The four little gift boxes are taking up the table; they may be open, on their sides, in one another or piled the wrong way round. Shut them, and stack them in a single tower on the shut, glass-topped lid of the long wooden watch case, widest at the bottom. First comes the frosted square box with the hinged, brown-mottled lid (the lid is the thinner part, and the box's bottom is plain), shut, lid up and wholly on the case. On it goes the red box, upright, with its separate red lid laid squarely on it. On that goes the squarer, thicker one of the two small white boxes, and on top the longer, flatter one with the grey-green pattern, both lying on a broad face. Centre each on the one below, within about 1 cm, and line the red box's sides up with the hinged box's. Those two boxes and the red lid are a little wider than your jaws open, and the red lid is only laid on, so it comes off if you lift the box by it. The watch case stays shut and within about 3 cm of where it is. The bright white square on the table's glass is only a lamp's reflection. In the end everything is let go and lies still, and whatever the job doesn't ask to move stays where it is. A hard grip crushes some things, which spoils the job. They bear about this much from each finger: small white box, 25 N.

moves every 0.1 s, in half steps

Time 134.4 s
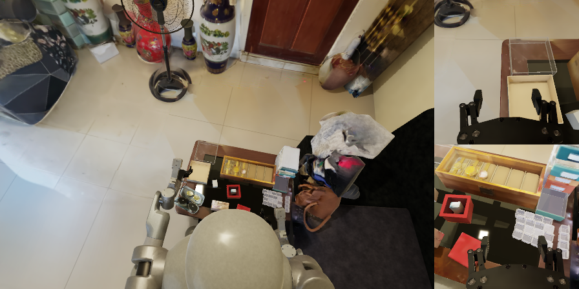C564 R561791295494559581600498509070e572722169 L450793353516558580598501480070e422752223

R486508510496486495460
R473518522491472490460
R467518530490466488469
R466516533492466488488
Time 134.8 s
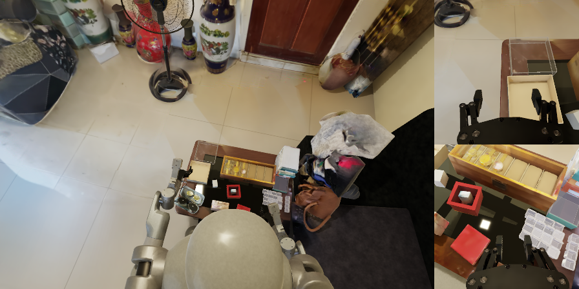C564 R556795298483565574596493527030e580726175 L450793353516558580598501480070e422752223

R468516532492466488500
R468516532490466488500
R468516534490466488500
R469516536492466488500
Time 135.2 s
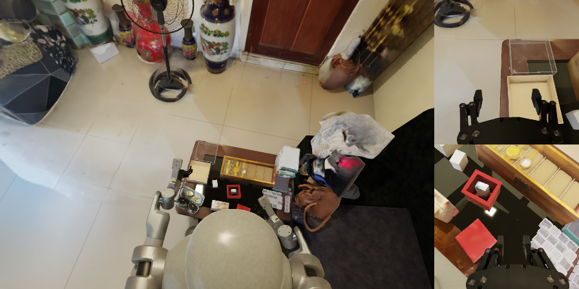C564 R549800303472572563586489551028e590733188 L450793353516558580598501480070e422752223

R471516535492466488500
R470516534492466488500
R471514535492466488500
R470516534492466488500
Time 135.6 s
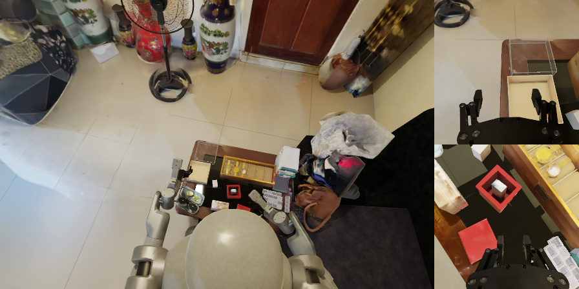C564 R542804308464579549569488571028e599738205 L450793353516558580598501480070e422752223

R471514537492466488500
R471516535492466488500
R474514539494466487500
R473516535492466488500
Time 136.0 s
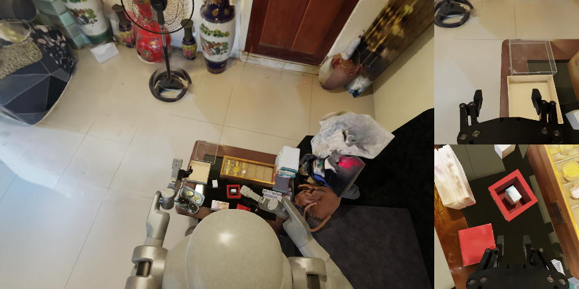C564 R535808313460585533548489587028e602740224 L450793353516558580598501480070e422752223

R473514537492468486500
R471514537492468488500
R467514539493466490500
R469514538492466488500
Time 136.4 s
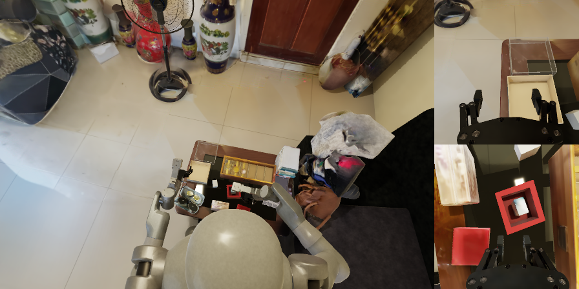C564 R529813318461591517525493597028e600740243 L450793353516558580598501480070e422752223

R481506526496480493500
R482504526498484494500
R482512518493480491500
R477508521494480493500
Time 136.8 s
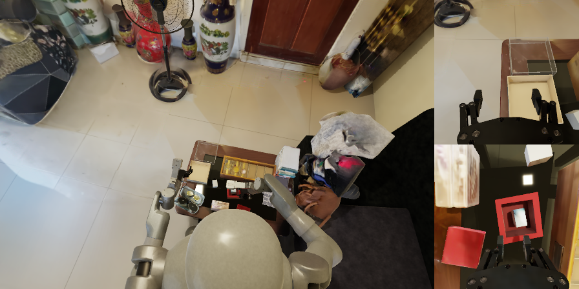C564 R525815322464593507511496599028e595739254 L450793353516558580598501480070e422752223

R488502518499488496500
R491504513499490496500
R492506509496490495500
R489504512497490497500e492484536
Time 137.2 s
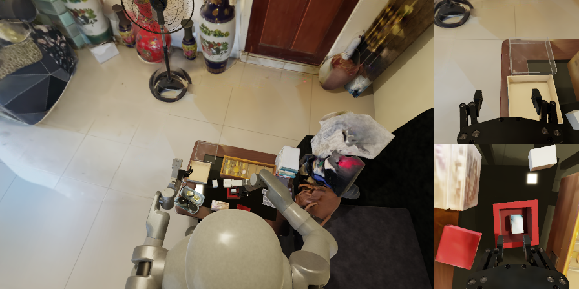C564 R523816324466594502503498600028e592738260 L450793353516558580598501480070e422752223

R491504511499490496500e493482535
R496504514499490496500
R491504511497490497500
R493502510499492496500
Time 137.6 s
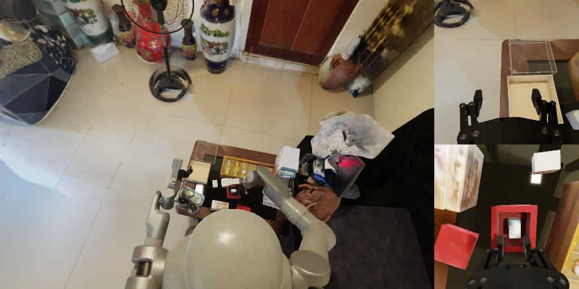C564 R522817325468595499497500600028e590736265 L450793353516558580598501480070e422752223

R494500508
Re503492510
Re504492507
R505500503
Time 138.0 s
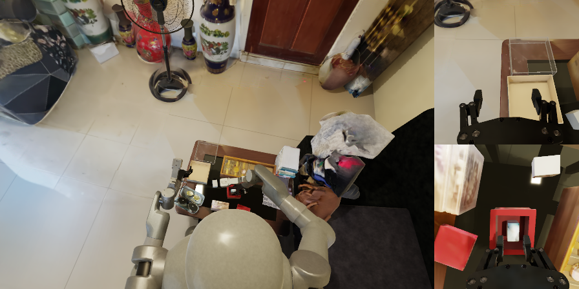C564 R520817326469595498494500600028e590735268 L450793353516558580598501480070e422752223

R505500503
hold
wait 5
R494520500
R487540499
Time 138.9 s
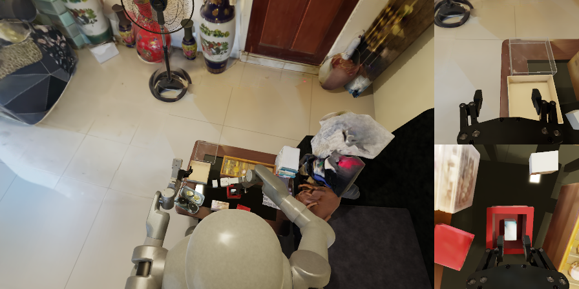C564 R521819327469595499495499600028e589736268 L450793353516558580598501480070e422752223

R484544494
R487538491
R490526495
R493524491
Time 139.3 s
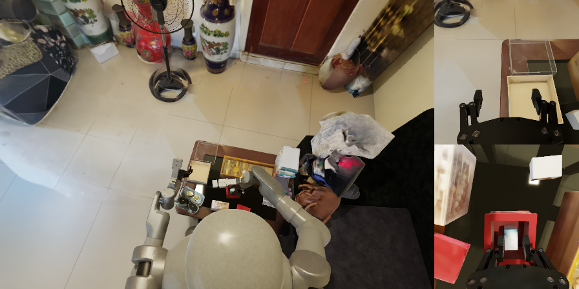C564 R518823328468595500495498600027e586737268 L450793353516558580598501480070e422752223

R500500500500500500500
R500500500
R496506499
R494500500
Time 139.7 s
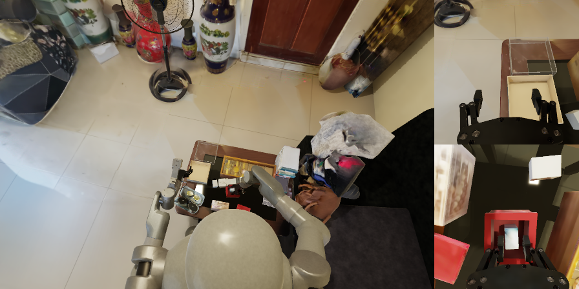C564 R518823328469595500495499600027e586737268 L450793353516558580598501480070e422752223

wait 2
R493500498
R488500495498498501500
R486500494
R490500495
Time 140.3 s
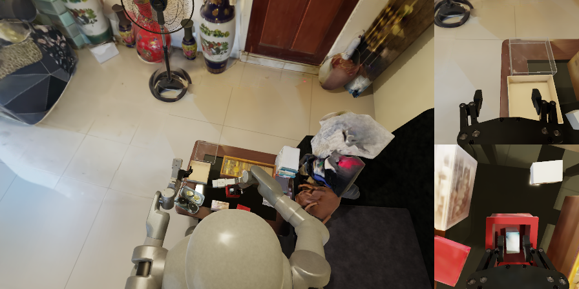C564 R517823327469595499494499600027e585737269 L450793353516558580598501480070e422752223

R495502497
R498504499
R498506499
R497506497e498494509
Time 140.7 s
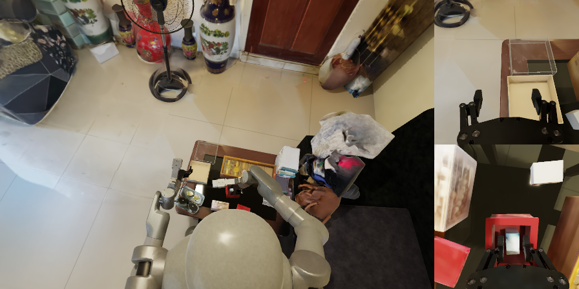C564 R516824327468595499494499600027e584737269 L450793353516558580598501480070e422752223

R497506497e501492510
R502506501
R502506501
R500506500
